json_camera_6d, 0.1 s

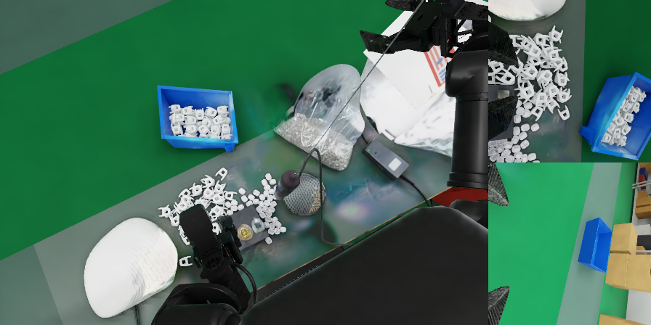R 274 -325 836, -63 -40 66, 65 -74 18, 95. L -76 143 851, -19 -25 95, 89 -45 6, 40. Camera 981, 0 -22 -98
{"right": {"position": [0.274, -0.325, 0.836], "rotation": [-0.420, -0.544, -0.727, 0.651, -0.738, 0.176], "gripper": 0.095}, "left": {"position": [-0.076, 0.143, 0.851], "rotation": [-0.410, -0.859, -0.307, 0.892, -0.448, 0.063], "gripper": 0.040}}

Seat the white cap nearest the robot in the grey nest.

{"right": {"position": [0.274, -0.325, 0.836], "rotation": [-0.420, -0.544, -0.727, 0.651, -0.738, 0.176], "gripper": 0.095}, "left": {"position": [-0.056, 0.147, 0.855], "rotation": [-0.434, -0.859, -0.271, 0.883, -0.465, 0.060], "gripper": 0.033}}
